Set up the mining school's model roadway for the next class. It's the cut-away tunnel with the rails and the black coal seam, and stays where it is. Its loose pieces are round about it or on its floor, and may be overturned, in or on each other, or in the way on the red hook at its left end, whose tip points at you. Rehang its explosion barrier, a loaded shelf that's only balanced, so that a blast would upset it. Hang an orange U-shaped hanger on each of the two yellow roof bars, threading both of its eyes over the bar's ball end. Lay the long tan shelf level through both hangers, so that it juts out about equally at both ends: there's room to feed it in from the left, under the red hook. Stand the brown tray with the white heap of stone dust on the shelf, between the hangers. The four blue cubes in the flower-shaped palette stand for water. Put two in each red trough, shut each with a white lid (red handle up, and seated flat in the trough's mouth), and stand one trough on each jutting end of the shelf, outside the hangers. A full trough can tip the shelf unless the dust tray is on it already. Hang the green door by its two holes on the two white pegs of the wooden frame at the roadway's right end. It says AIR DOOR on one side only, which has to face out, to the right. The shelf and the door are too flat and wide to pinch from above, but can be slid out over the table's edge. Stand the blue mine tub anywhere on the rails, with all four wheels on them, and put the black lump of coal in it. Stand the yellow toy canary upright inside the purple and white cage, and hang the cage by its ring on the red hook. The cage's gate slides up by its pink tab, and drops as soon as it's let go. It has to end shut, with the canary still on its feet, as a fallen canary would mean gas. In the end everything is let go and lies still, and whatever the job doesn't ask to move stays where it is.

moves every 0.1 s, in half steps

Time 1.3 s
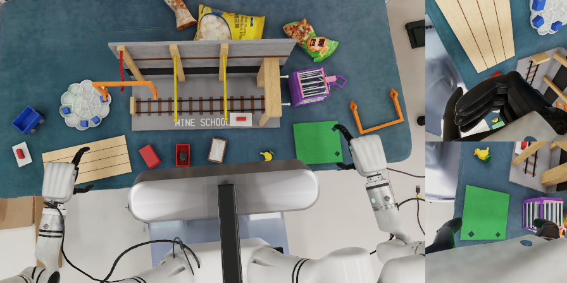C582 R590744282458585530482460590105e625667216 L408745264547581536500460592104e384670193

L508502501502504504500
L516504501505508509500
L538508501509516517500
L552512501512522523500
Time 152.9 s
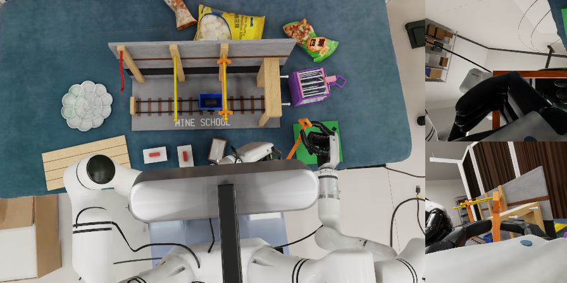C582 R563736294423474559553526581019e616696207 L545735261577526441554524581009e440665256

R500500500500500500516
R500500500500500500505
hold
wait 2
R513504491
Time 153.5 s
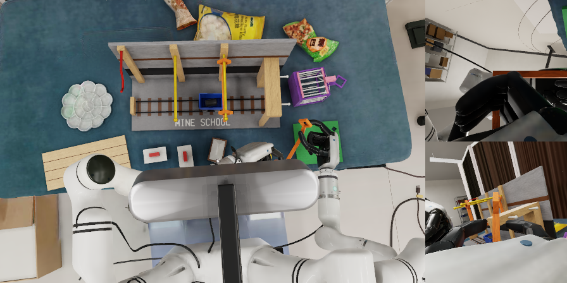C582 R563736294423474558553526581027e616695206 L545735261577526441554524581009e440665256

R524508482
R543520466
R556524457
R550522462
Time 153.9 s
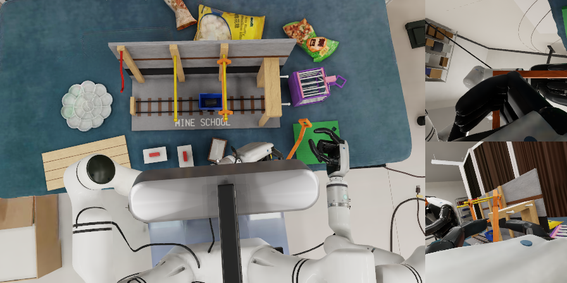C582 R571739288423473558553526581027e618692203 L545735261577526441554524581009e440665256

R535514471
R516506483
R507504493
hold
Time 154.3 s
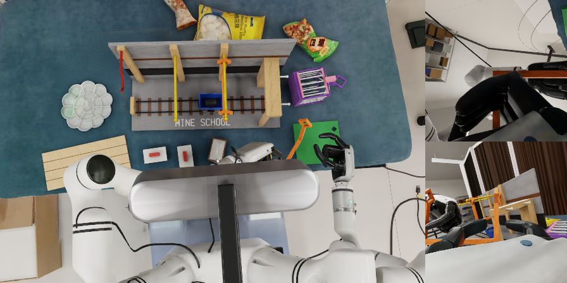C582 R574740285423474558553526581027e619690201 L545735261577526441554524581009e439665256

R502502498
R502502498
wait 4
L484502497500498498495
L470504493500496496495
L437512488503490494495
L411514486505486492495
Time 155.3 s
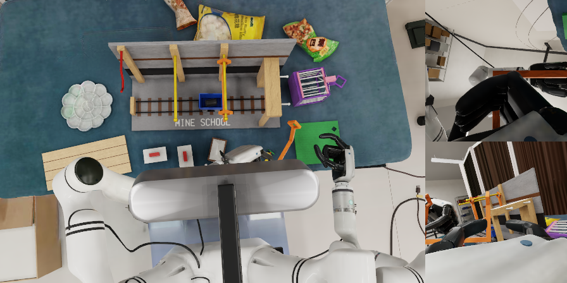C582 R574740285423474558553526581027e619690201 L536737259580524445551521583009e430670253

L389520482505480490495
L381518481505476488495
L378518477507470491495
L378516477509466493495
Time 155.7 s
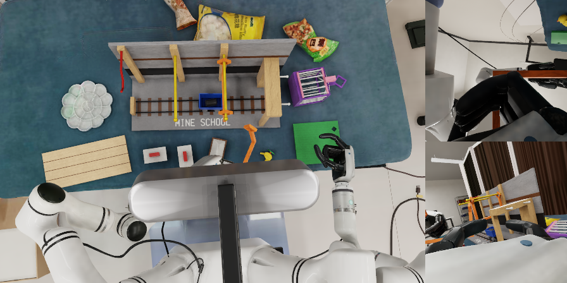C582 R574740285423474558553526581027e619690201 L512741254590521462536514592009e408681237

L381504483511460493495
L382494493515456493495
L393484504515458493495
L403480509514460495495
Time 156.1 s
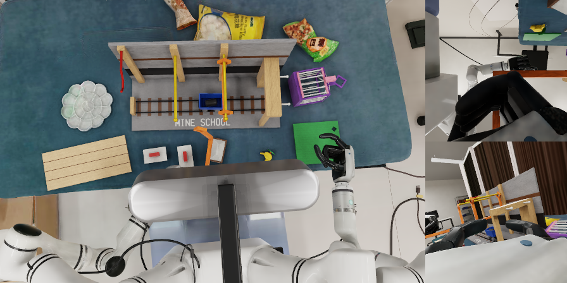C582 R574740285423474558553526581027e619690201 L489740253598519491508504600009e395687217

L431482512510472497495
L453490510506482499495
L477494508504492500495
L492498501
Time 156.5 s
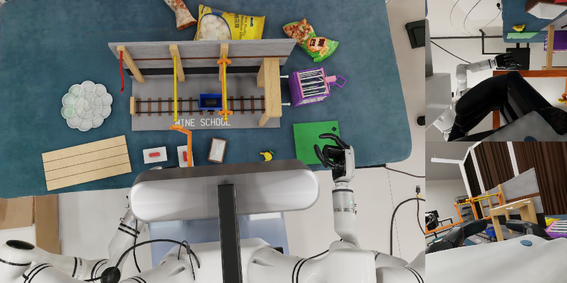C582 R574740285423474558553526581027e619690201 L481738255598518503497500600009e393688209

hold
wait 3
L499498510
L498498518500498502495
L497500530501498506495
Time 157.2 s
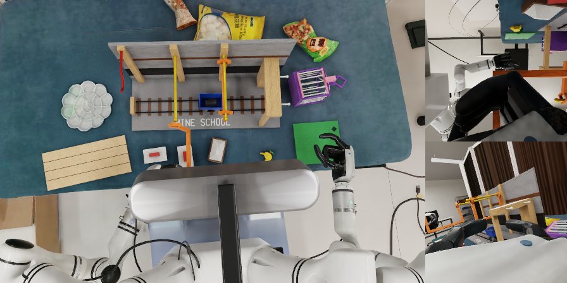C582 R574740285423474558553526581027e619690201 L480738257598520504496500600009e393687211

L499500534501500506495
L496500544501502508495
L496500548499502510495
L493500560499500514495
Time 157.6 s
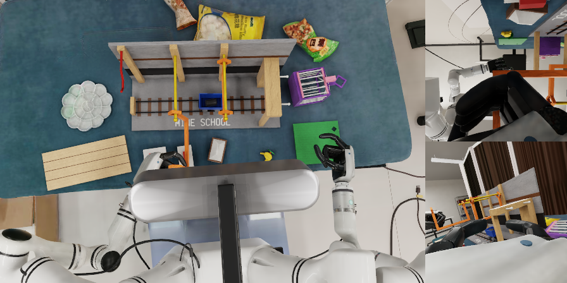C582 R574740285423474558553526581027e619690201 L479739266596526504496500600009e393683216

L492500568501500516495
L496498548501502510495
L496500542499502508495
L494502548499500510495
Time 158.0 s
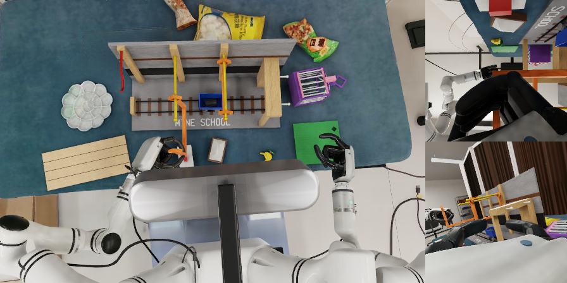C582 R574740285423474558553526581027e619690201 L478739277594534504496500600009e394678223

L493498550501500510495
L499500528
L500500524502502504495
L498500524499502506495
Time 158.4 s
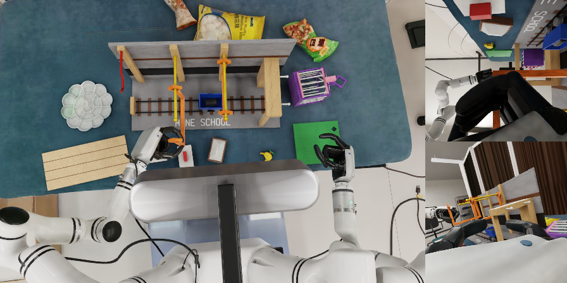C582 R574740285423474558553526581027e619690201 L477739283592538504496499600009e396675227

L498498526
L498498520502500504495
L500500518
L501498516500500504495
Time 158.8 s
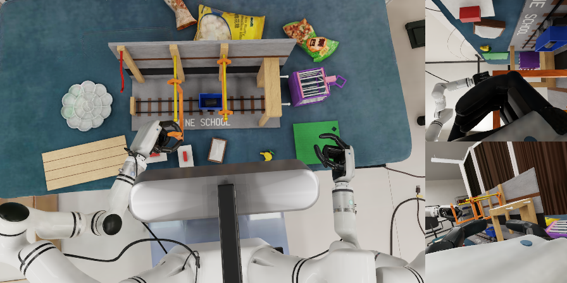C582 R574740285423474558553526581028e619690201 L476739287591541504496499600009e397673230

L501498516
L501498516500502502495
L501500512
L501498506
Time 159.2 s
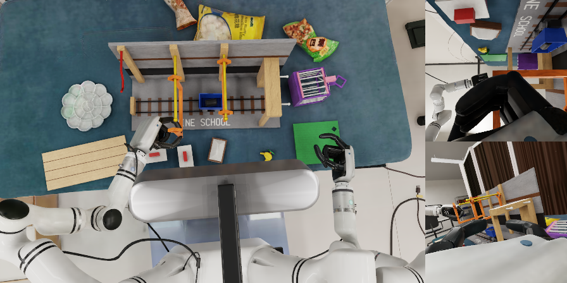C582 R574740285423474558553526581028e619690201 L476739289591542503497499600009e397671231

L502498502
L502498502
L502498502
L502498502
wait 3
L499500508502500502495
L499500516502500504495
L498500526501500506495
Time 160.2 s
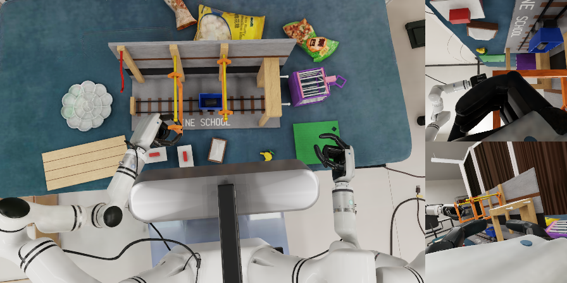C582 R574740285423474558553526581028e619690201 L475739292590544504497499600009e398670232

L497500530501500508495
L498500520
L499500516500500504495
L496502518
